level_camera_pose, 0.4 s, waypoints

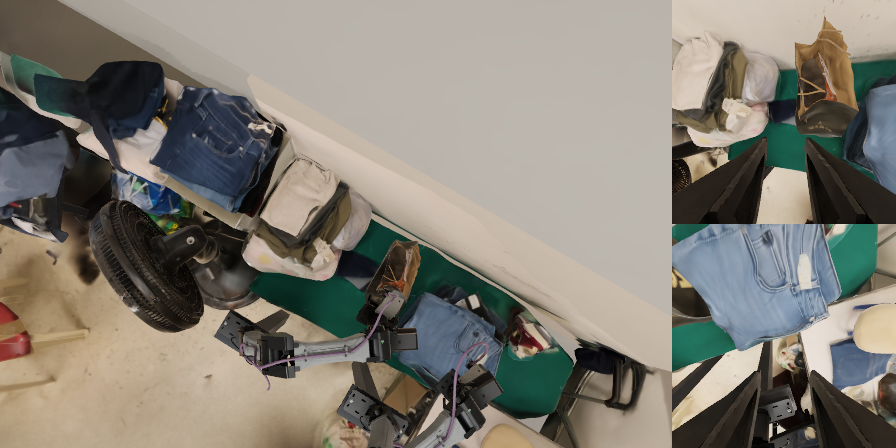R 338 1324 -297, 16 99 0, 69 -11 -72, 44. L 120 1338 -62, 5 82 57, 85 26 -45, 35. Camera 1698, 0 99 12, 100 0 0
R585831176516599500569489428044 L530835235505582557585526455035

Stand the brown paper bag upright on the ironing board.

R585831176516599500568489428045 L537832233517583553590508458035
